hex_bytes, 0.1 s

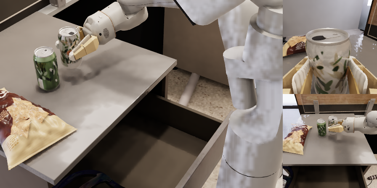R -223 678 1047, -77 21 -60, -61 0 79, 61. Camera 777, 0 63 78, 100 0 0

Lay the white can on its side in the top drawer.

80377A7C97E77C5820A9F
